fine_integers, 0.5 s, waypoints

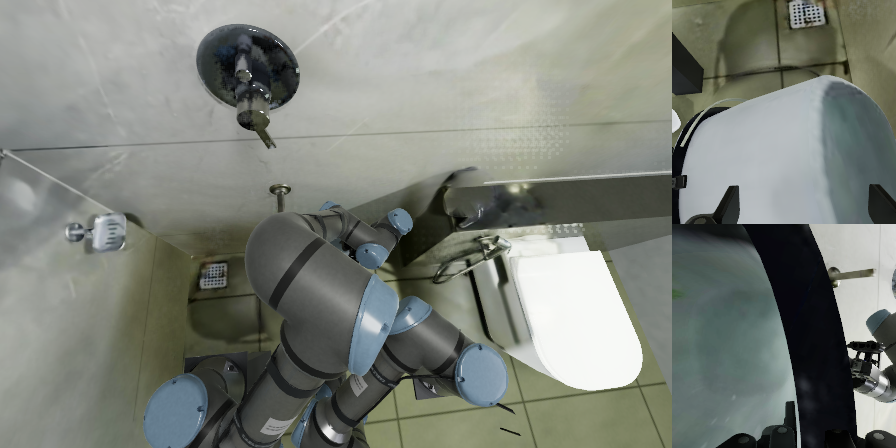R 151 -46 235, 82 0 58, -58 -1 82, 15. L 362 -78 466, -6 47 -88, 99 -6 -10, 87. Camera 121 26 1457, 34 -9 -94, -9 -99 6
15120,-4590,23494,7503,7419,14429,1471,36217,-7788,46633,-19944,-18360,-4017,8670

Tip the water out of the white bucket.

15121,-4594,23487,7486,7424,14428,1,36804,-8466,45749,-19657,-18584,-4193,8749
